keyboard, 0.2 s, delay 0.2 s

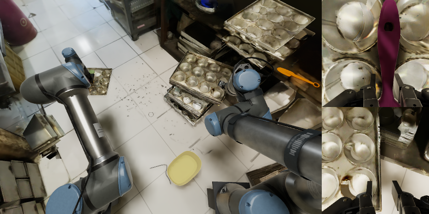R 350 667 428, 24 87 43, 87 0 -49, 29. L -586 979 720, 0 100 0, -100 0 3, 27. Camera 1007, -1 90 44, 100 1 0

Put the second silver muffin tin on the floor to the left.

R> d1 f2 w1 L> x26
